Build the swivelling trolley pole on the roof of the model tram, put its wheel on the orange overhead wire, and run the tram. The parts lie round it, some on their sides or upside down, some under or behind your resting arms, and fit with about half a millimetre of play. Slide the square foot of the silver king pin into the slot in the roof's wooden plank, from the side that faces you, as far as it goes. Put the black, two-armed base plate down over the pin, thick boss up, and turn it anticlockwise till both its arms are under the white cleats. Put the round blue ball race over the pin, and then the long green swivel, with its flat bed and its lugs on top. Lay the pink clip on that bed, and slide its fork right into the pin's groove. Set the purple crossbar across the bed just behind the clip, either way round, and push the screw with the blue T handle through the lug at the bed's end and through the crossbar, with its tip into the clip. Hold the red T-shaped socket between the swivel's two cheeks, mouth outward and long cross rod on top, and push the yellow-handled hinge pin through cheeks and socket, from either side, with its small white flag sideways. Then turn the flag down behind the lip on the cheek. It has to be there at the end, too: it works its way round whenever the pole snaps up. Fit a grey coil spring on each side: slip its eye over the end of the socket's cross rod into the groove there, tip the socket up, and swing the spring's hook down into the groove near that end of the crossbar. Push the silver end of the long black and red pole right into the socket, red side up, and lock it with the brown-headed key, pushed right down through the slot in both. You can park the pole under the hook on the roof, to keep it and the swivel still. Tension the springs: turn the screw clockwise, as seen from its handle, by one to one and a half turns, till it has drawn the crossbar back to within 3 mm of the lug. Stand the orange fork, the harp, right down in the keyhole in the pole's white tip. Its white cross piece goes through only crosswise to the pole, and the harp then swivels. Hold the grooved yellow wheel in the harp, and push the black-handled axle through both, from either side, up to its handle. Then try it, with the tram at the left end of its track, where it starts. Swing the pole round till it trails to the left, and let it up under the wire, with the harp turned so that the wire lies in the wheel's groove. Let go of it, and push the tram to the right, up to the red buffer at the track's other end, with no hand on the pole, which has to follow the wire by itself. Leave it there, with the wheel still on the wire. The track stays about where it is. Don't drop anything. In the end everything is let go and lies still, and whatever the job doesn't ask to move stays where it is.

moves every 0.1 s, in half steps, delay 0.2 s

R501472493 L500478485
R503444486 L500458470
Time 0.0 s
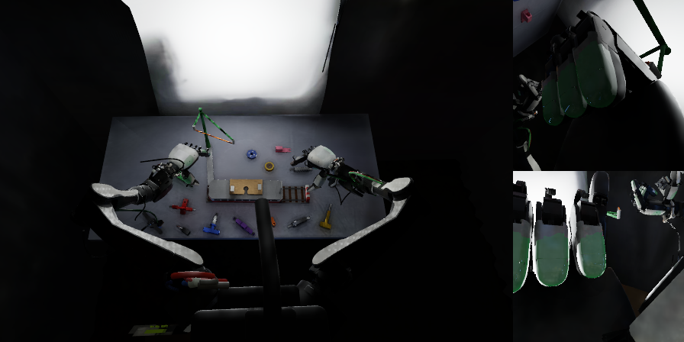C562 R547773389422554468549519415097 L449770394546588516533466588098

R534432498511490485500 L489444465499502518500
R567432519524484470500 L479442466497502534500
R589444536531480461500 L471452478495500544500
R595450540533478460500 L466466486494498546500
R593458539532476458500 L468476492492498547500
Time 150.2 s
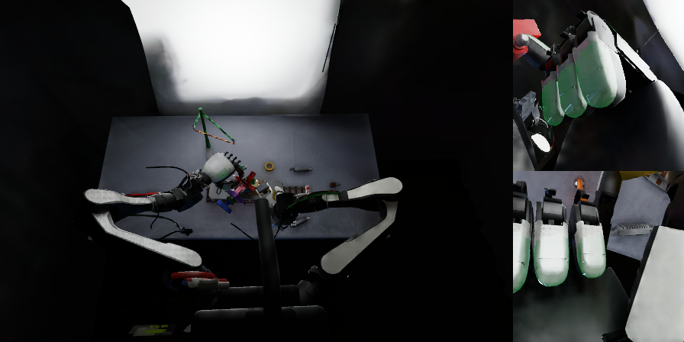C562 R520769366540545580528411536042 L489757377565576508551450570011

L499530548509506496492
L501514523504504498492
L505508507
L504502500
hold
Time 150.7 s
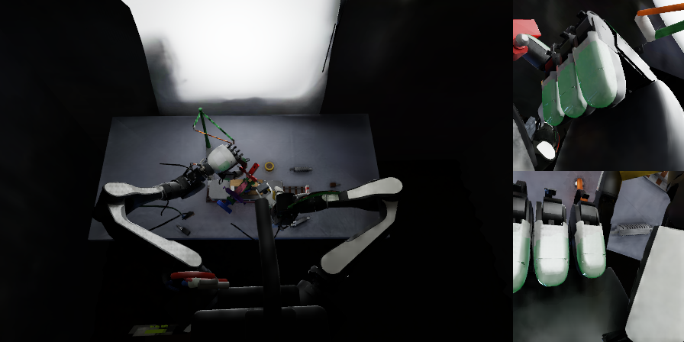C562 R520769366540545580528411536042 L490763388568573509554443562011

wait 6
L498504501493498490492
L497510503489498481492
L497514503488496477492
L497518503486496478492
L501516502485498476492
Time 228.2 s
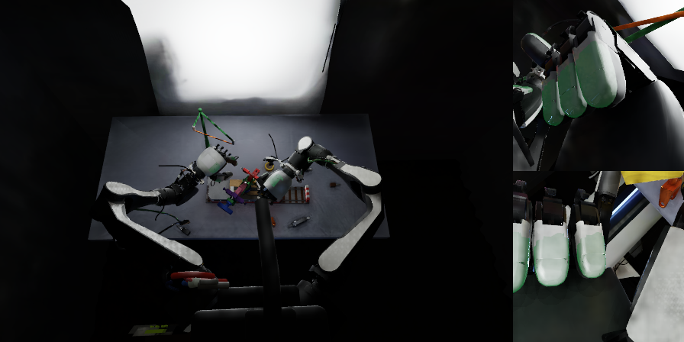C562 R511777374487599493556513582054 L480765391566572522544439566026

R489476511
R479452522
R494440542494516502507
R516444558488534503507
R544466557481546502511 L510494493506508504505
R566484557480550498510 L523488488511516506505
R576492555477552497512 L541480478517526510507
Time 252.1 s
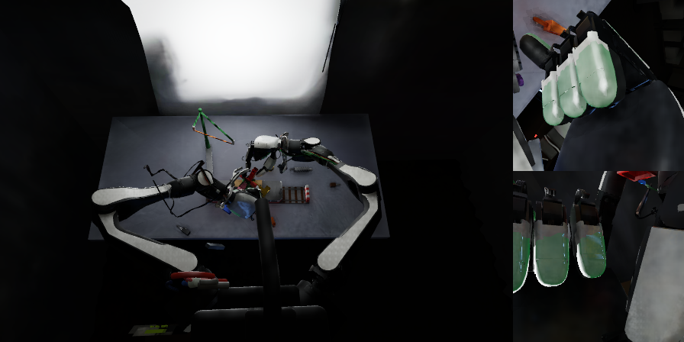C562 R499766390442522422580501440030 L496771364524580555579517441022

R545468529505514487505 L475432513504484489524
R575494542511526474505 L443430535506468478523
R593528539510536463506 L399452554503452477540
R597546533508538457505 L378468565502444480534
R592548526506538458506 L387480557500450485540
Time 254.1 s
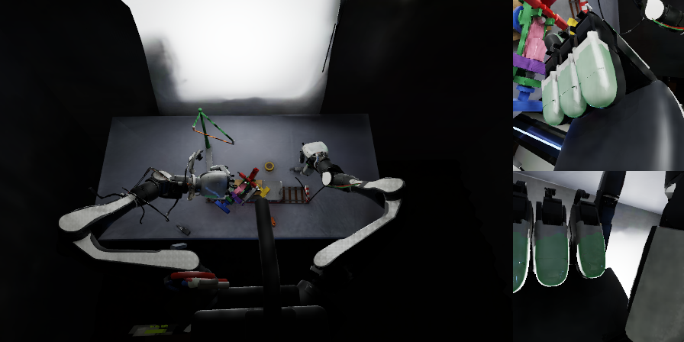C562 R552793410436577499502500400038 L469756376514577563599496484084

hold
hold
R501506502500500500493
R502512504500500500493
R502516504
R499518503
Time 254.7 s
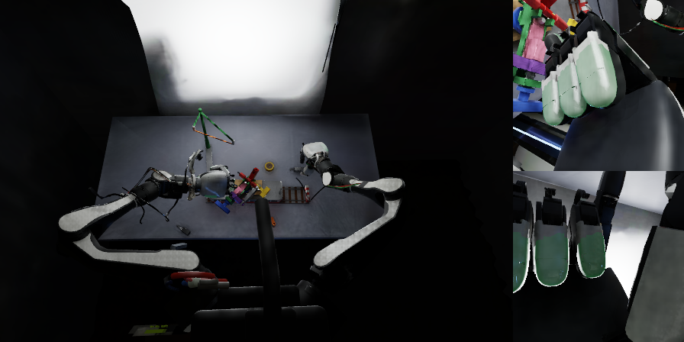C562 R553794410436577499501500400038 L469756377514577563599496484084

R498518501
R498516501
R498514501
R498514501
R497516499
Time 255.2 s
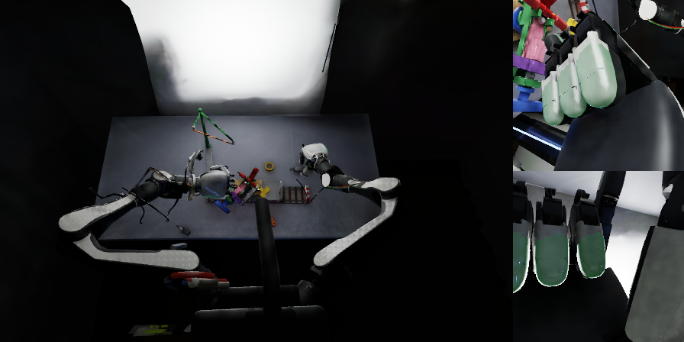C562 R553798410436577499501500400036 L469756377514577563599496484084

R497518499
R497518499
R499516498
R500500500
R500500500500500500500
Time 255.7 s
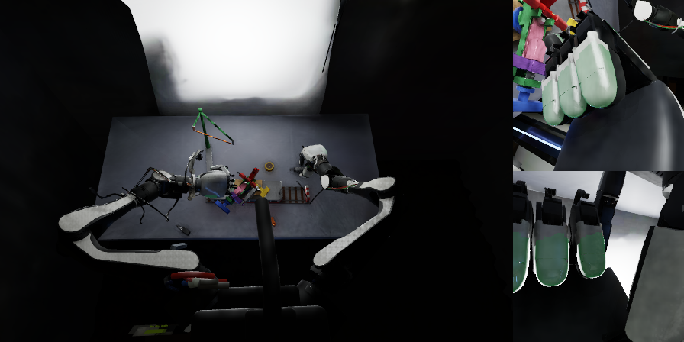C562 R553800411435576499501500400036 L469756377514577563599496484084

R499500498
hold
hold
R500502500500500500487
R500504500500500500487
R500504500500500500470
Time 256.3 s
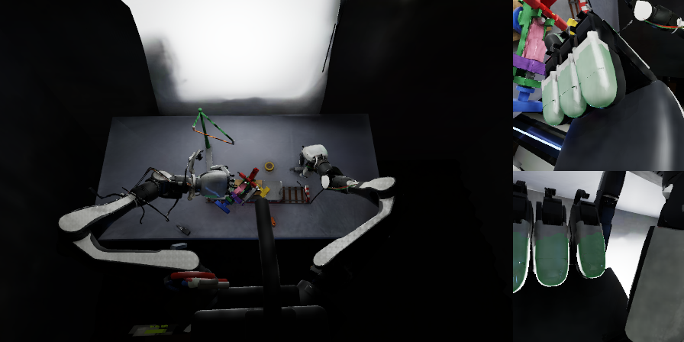C562 R553800411435576500501500400034 L469756377514577563599496484084

R500502500500500500476
R500502500500500500488
R500502500500500500488
R500502500500500500488
R500484500
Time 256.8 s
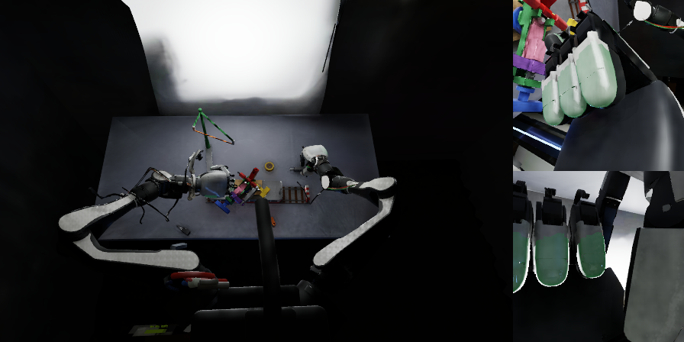C562 R553800410435576500501500400016 L469756377514577563599496484084

R500466500
R500456500
R503450503
R507464506
R507480506
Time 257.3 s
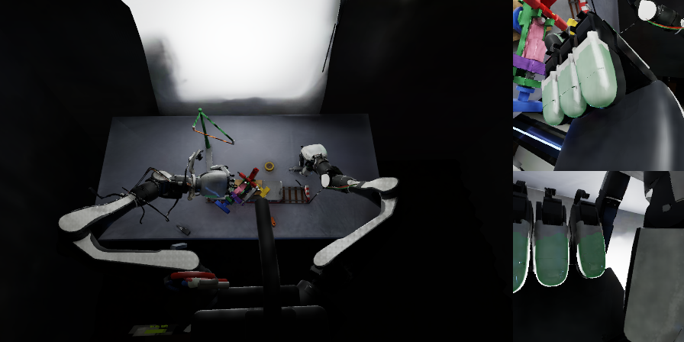C562 R552797410435576498502499400016 L469756377514577563599496484084

R505494502
hold
hold
R501496502
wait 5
R507494486498494494490
R514490472497488488490
R525482457488482481490
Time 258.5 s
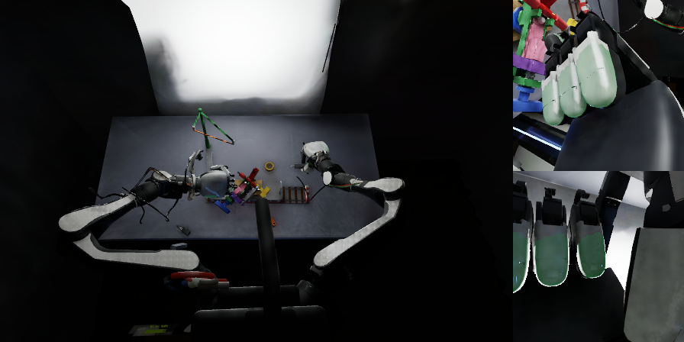C562 R553793410435576499502500400016 L469756377514577563599496484084

R533476451478480475490
R534474453471476482490
R528472458467474494490
R538486457469468494490
R532490478486476502490
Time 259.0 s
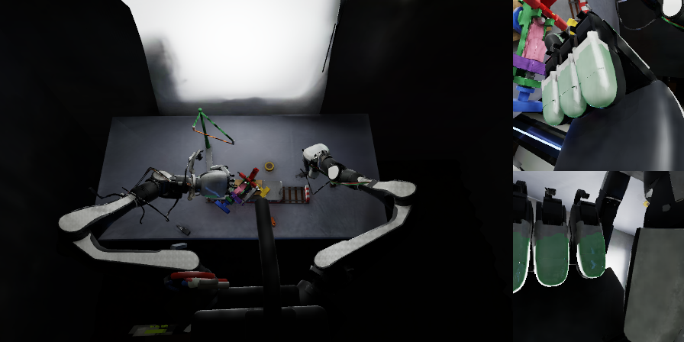C562 R558790399450583475519482404016 L469756377514577563599496484084

R518488475486476517490
R518494460489464526490
R524498449493452534490
R532504443503450538490
R538510440512454538490
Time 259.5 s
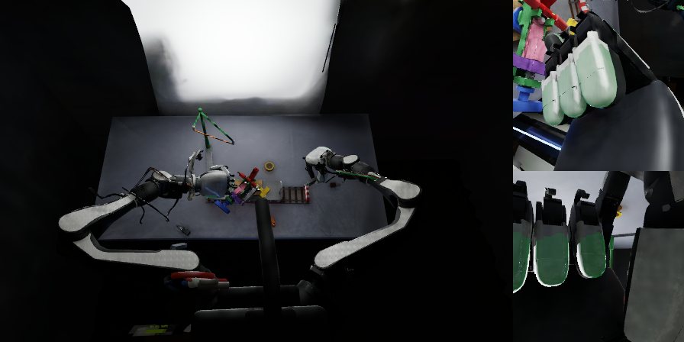C562 R564789391461578451547471416016 L469756377514577563599496484084

R542526430516460532490
R543540418517460525490
R533546420509464516490
R526542428502468510490
R517530454500478504490
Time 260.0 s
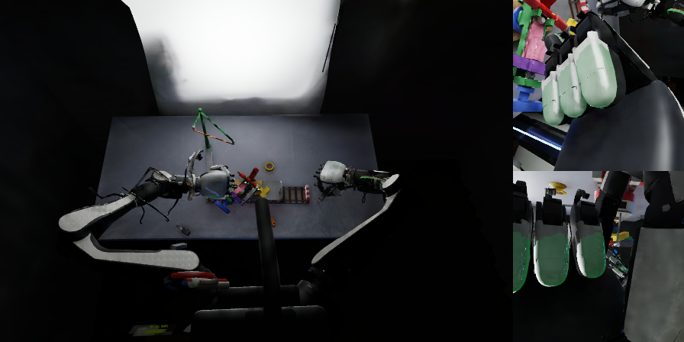C562 R575793376464577447579495439016 L469756377514577563599496484084

R513520468499486503490
R506512484500492500490
R501506493
R499504498
R499504498
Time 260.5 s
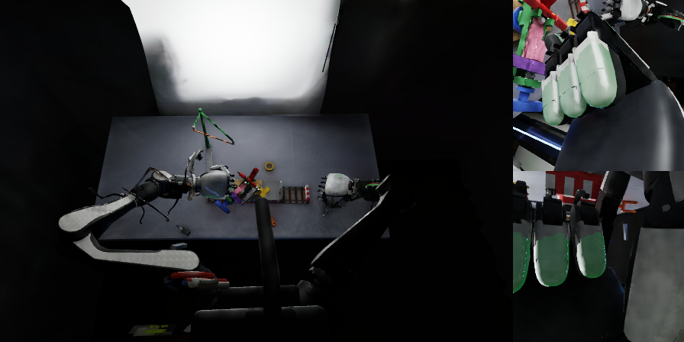C562 R578798368469576443587499451016 L469756377514577563599496484084

R499504498
R499504498
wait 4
R500504500
R500508500
R500512500
R500512500
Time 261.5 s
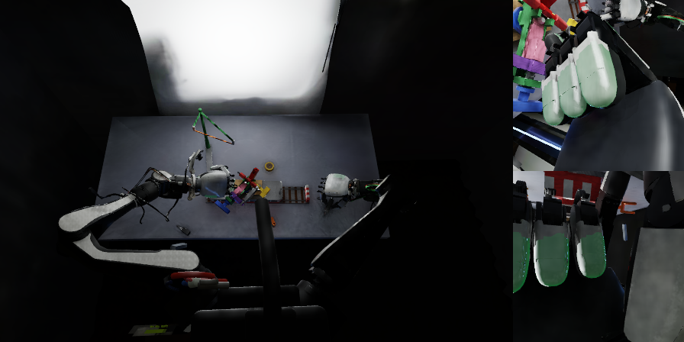C562 R578799368469576443587499451016 L469756377514577563599496484084

R500512500
R500512500
R499514498
R500500500
R500500500500500500490
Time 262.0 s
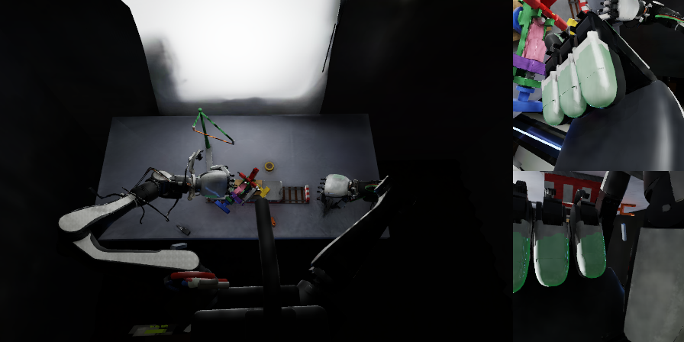C562 R578800368469576443588500452016 L469756377514577563599496484084

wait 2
R500502500500500500516
R500502500500500500516
R500502500500500500512
R500500500500500500507
R500500500500500500506
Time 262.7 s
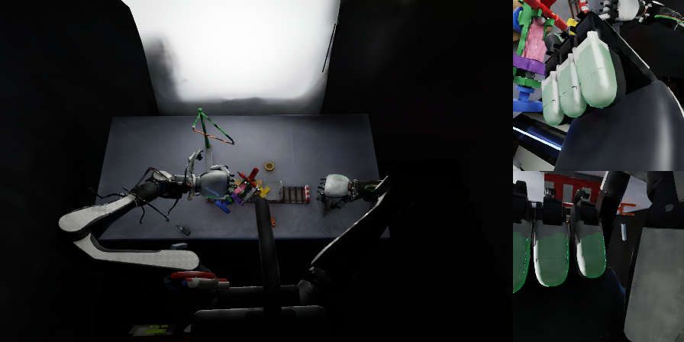C562 R578800368469576443588500452019 L469756377514577563599496484084

R500500500500500500505
R502500499500500500505
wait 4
R498476501500500500505 L525500498502502499496
R499450503 L552500495502504499500
R481422526507498501513 L594498490503508497490
R465402556515496504513 L629498486505514496491
R446402586523494508524 L649500482505516496483
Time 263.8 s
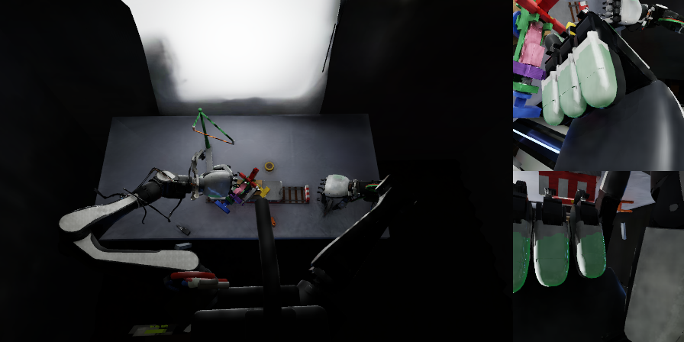C562 R577797367470576442588499453023 L473756377512576564599497484083

R440412598525492509521 L655498481507516497487
R431422599526490511530 L657500481507516497485
R426428597527490512524 L659504480507518495490
R425428600527490512531 L656518479505518496489
R419430596525490513524 L653530476504518498492
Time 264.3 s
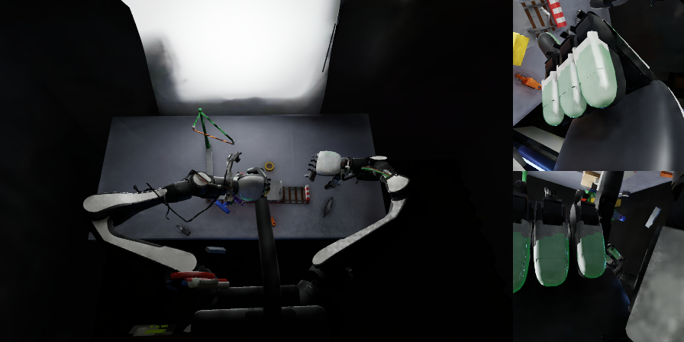C562 R563777386467582453590513459048 L503756376518572567597498476062

R429440583522490510526 L649544477504516498490
R440450567517492510519 L648554476506516498493
R456466545511494506517 L639570475504514498494
R470478530507496506512 L634580473500514500500
R485490515503498503508 L632584472498512501500
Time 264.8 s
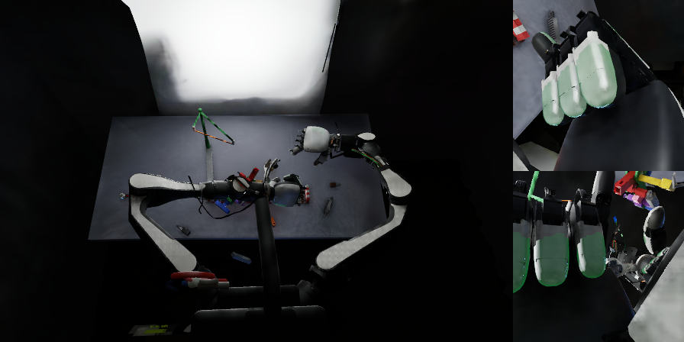C562 R548762405463586465591526469078 L534763374526567569594498466049

R493496505501498502506 L632584472502512499500
L631584470502512499500
L629588471497512499500
L613574473497512499500
L596560474500510500500
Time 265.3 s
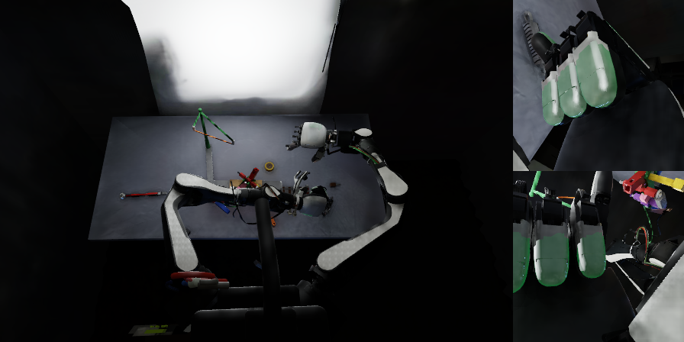C562 R546761408463586466591528471084 L562781372532564570591500459047

L569540477502506499500
L549528481
L526518485
L511510491
L504506494
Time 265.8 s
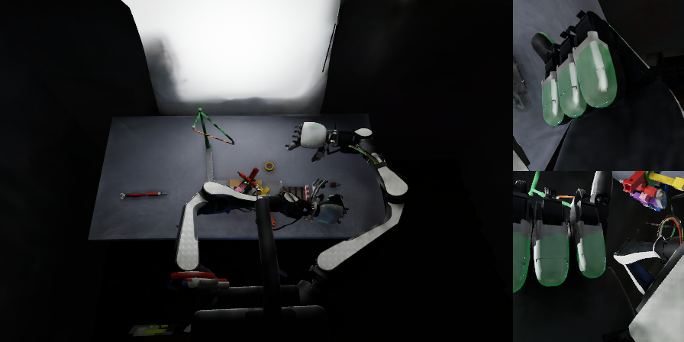C562 R546761408462586466591528471084 L578792370535563569589500455047

L503504497
L502504495
L500502496
hold
hold
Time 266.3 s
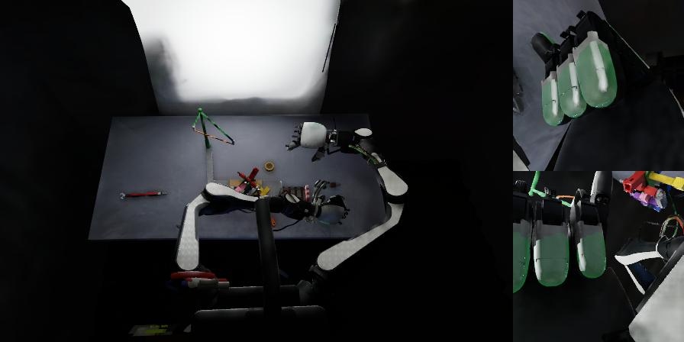C562 R546761408462586466591528471085 L579792369535564569589500454047

hold
L501506497500502500488
L500512496500502500488
L499516494498502501492
L498516494
L499514494
L499516494
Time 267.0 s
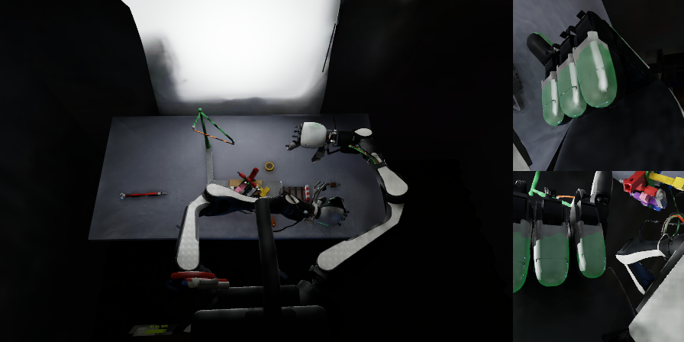C562 R546761408462586466591528471085 L579794368536564568588500453036

L500516496
L501516497
L500510500
L500510500
L502510499
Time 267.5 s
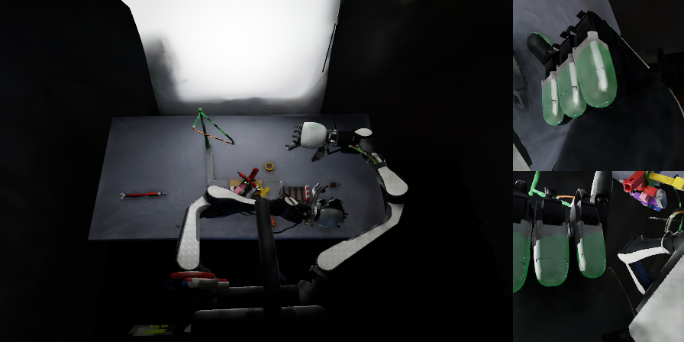C562 R546761408462586466591528471085 L578798367536564568588500453036

L502512499
L501514497
L500514500
L500514500
L497512499
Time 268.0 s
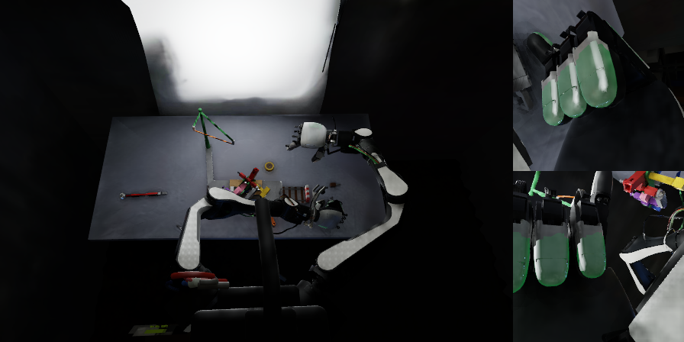C562 R546761408462586466591528471085 L579800367537563568588500453036

L500500500500500500500
hold
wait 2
L498504501500500500486
L500504500500500500486
L500504500500500500469
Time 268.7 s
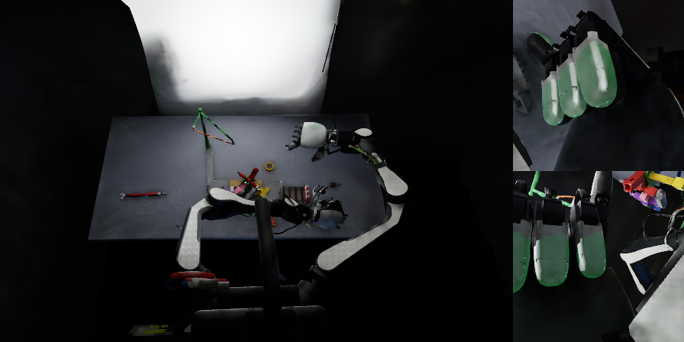C562 R546761408462586466591528471085 L579800367538563568588499452035

L502502499500500500476
L502500499500500500487
L502500499500500500487
L501500497500500500487
L501482502
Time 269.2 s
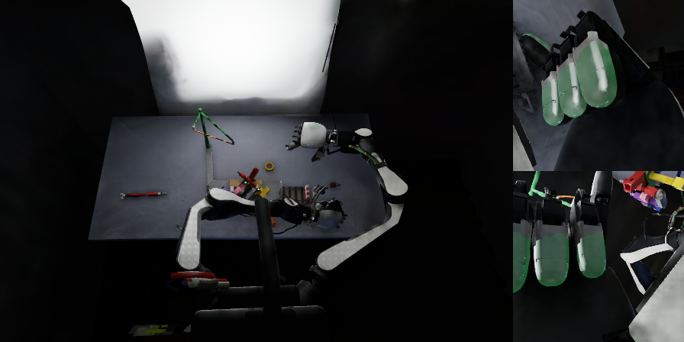C562 R546761408462586466591528471085 L579800367537563568588500452016

L499466507
L499456507
L498450510
L497464512
L498482510
L497494508
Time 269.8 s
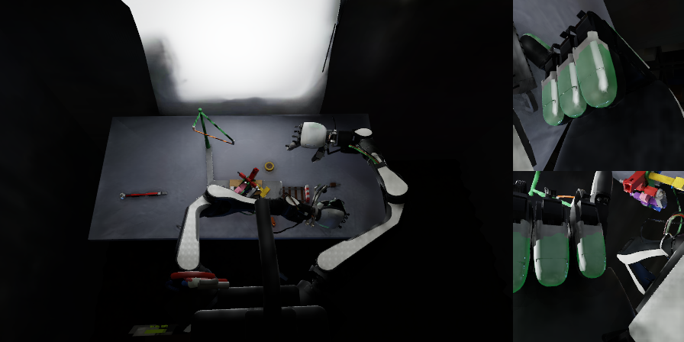C562 R546761408462586466591528471085 L579795366537565567588499452016

L497496508
L499496507
L498496505
L500496504
L500496504
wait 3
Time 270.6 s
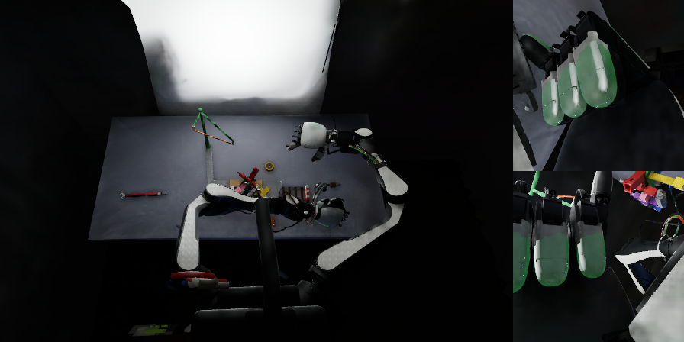C562 R546761408462586466591528471085 L579794367537564567588499452016

hold
R481502495492504501496 L478490499
R462502488481506502500 L457478497498500501490
R430504480469508504488 L419462498497498503490
R408504474460510508489 L390448502497498503490
R392506470454512509480 L369440504497500503490
R386506468452512510486 L359438506496500506490
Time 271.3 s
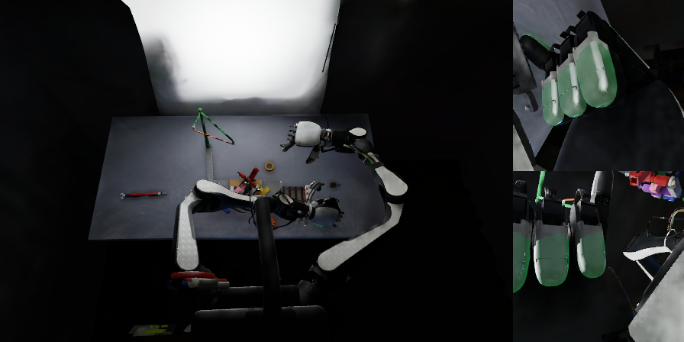C562 R541761406459581457589525463082 L573790365537565566588499452016

R386508468454510509479 L357438507496498506490
R388508467454510509486 L359436506498498505490
R403508472459510507484 L360438503498498505490
R416508477467508505490 L358438504498498505490
R443506483478504505491 L358438504495496504490
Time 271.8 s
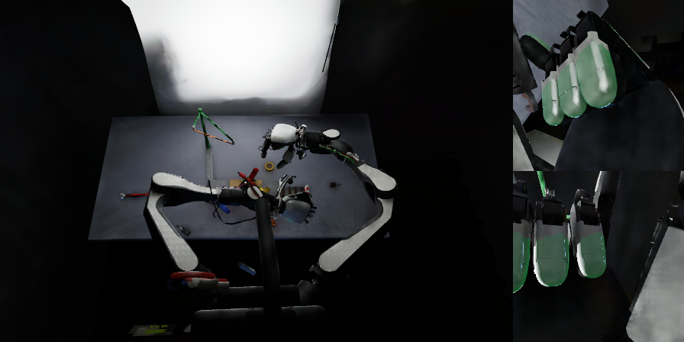C562 R515761398446550433581510442051 L541775363535570562587500451016

R460504489486502504495 L355440508496496506490
R480502493494502501500 L352450520494496507490
R493502499 L350460531492496508490
L352480550491494508490
L354492565491494510490
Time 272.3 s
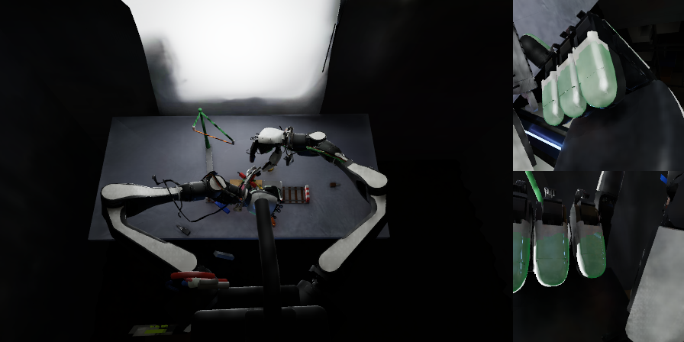C562 R504762395442539428579504439042 L511762363534575558586501449016

L361510577489494511490
L372520581489496511490
L392524572491498510490
L413522561492498508490
L441516540493500505490
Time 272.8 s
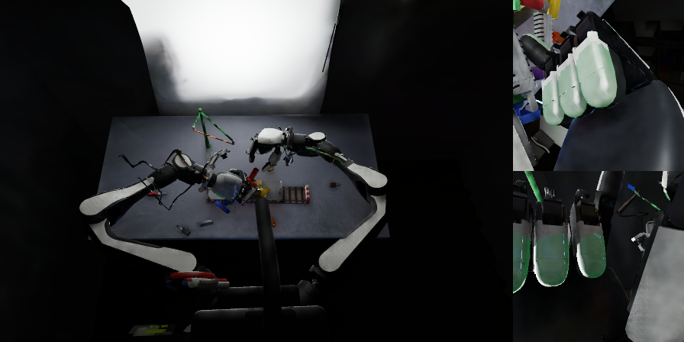C562 R504762395442539428579504439042 L480762377527582551586503450016

L463514525495500504490
L485508511
L497506503
hold
hold
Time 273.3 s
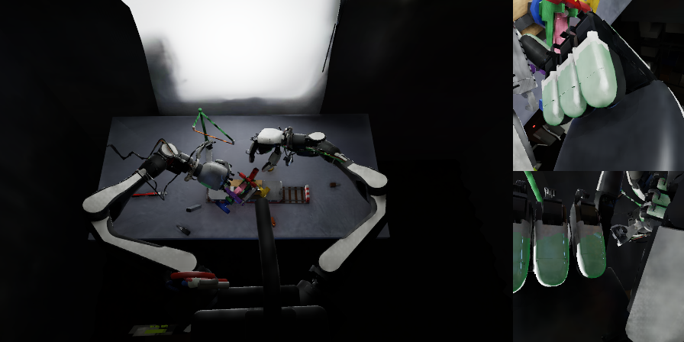C562 R504762395442539428579504439042 L469764385523584549587505451016

hold
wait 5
R506502498499504503500
R512502497499510503500
R504510489499510503500
R502520488500508500500
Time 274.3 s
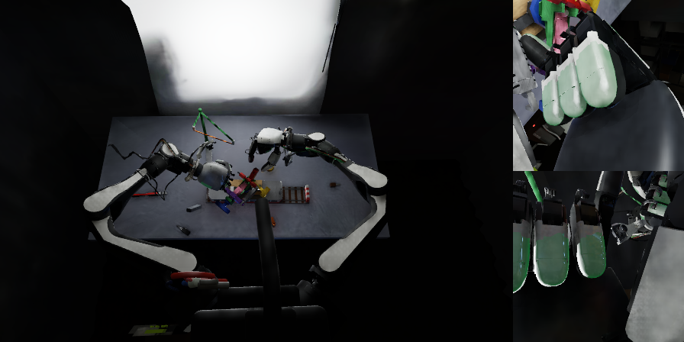C562 R503762395441537429578505438042 L469765385523584549587505450016

R496518486
R492514486
R493512490
R493514490
R492512491
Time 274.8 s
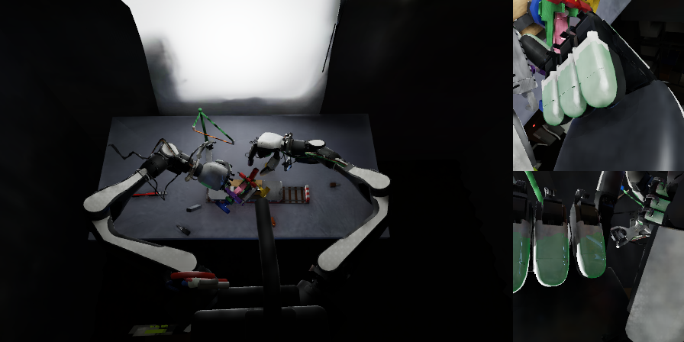C562 R502765392438537431576506435042 L469765385523584549587505450016

R492512491
R492510492
R498508494
R498504496
R498502496500498500460
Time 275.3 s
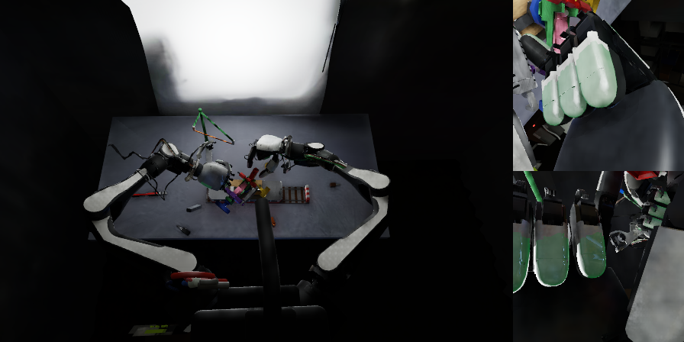C562 R502767391437537432575506434042 L469765385523584549587505450016

R499502498500498500460
R497502499500498500475
R497502499500500500488
R497502497500498500488
R499502498500500500488
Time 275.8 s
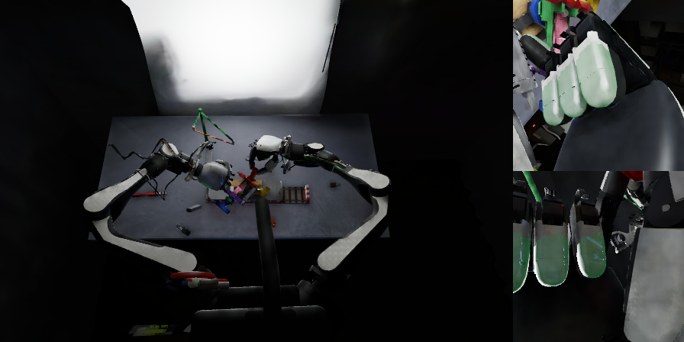C562 R501767391437537432575505434016 L469765385523584549587505450016

hold
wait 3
R494498502503490497490
R491494504507480495490
R485496504512472493490
R483496505513470494490
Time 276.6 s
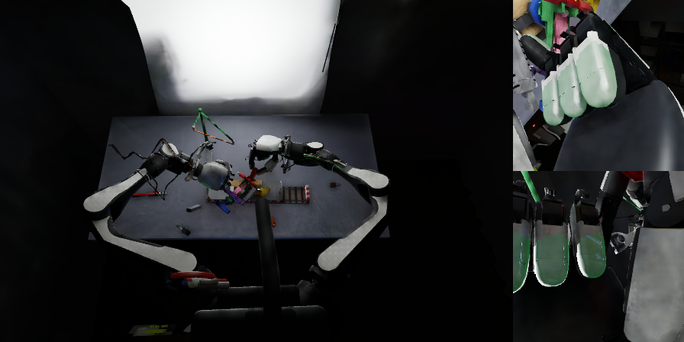C562 R501767391440538430577505436016 L469765385523584549587505450016

R487498501509480496490
R491498499504492498490
hold
hold
hold
